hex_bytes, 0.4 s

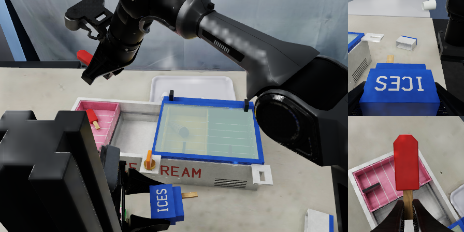R -131 337 514, -42 83 38, 52 -13 85, 8. L -24 464 293, 96 27 11, 10 4 -99, 63. Camera 592, 0 66 75, 100 0 0

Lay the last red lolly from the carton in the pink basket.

7EF720AC07EB7469B2FFF800800800800800800C58
